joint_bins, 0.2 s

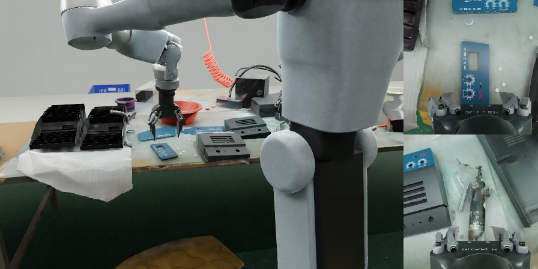R joints -39 32 -16 121 130 -10 87, 408 -283 92, 30 -13 -94, -52 -85 -5, 60. L joints -4 -39 62 -97 -144 41 -64, 480 201 67, 14 -2 -99, -11 -99 1, 83. Camera -522 625 449, 82 -46 -32, -49 -87 0

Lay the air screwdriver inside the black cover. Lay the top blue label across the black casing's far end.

148 125 109 120 144 135 128 134 102 116 162 143 110 129 140 191
